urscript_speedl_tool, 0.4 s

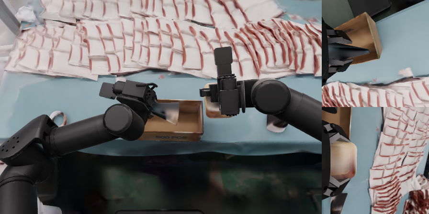R 206 643 368, 13 83 54, 98 -17 2, 89. L -29 702 326, 23 95 21, 25 -26 93, 43. Camera 853, 1 91 42, 100 -1 0

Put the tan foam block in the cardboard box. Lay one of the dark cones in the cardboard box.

speedl(in_tool([0.000, 0.002, 0.000, 0.00, 0.00, 0.00]), a=5) # right
rq_move(139) # right
speedl(in_tool([0.022, -0.037, 0.127, 0.02, 0.00, -0.03]), a=5) # left
rq_move(255) # left
